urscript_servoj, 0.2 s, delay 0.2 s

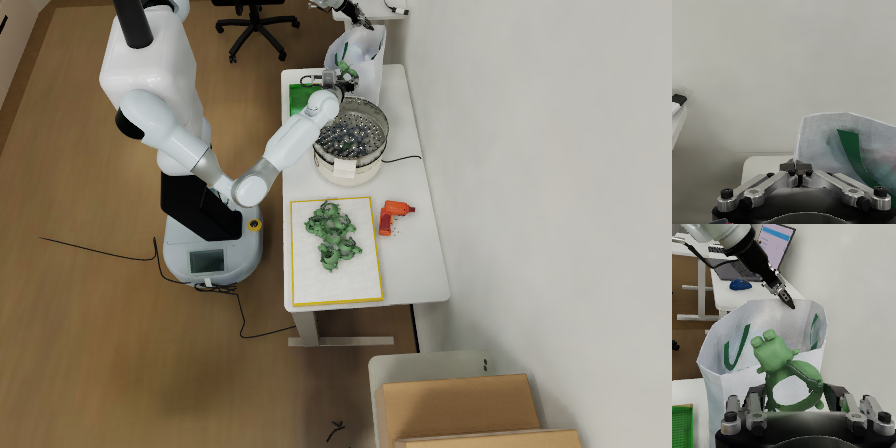R joints -10 66 -20 85 29 -30 -34, 608 134 336, 36 85 -39, 93 -33 15, 59. L joints 123 42 -62 -75 -124 15 -9, 730 433 301, 73 1 -68, -1 -100 -3, 3. Camera 469 -1011 1415, 4 45 -89, 100 -8 0
servoj([-0.1667, 1.1533, -0.3417, 1.4749, 0.5045, -0.5281, -0.5926]) # right
rq_move(90) # right
servoj([2.1407, 0.7266, -1.0900, -1.3022, -2.1714, 0.2634, -0.1612]) # left
rq_move(247) # left

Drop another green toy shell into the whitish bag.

servoj([-0.1863, 1.4515, -0.3596, 1.2996, 0.5676, -0.4935, -0.3599]) # right
rq_move(207) # right
rq_move(255) # left
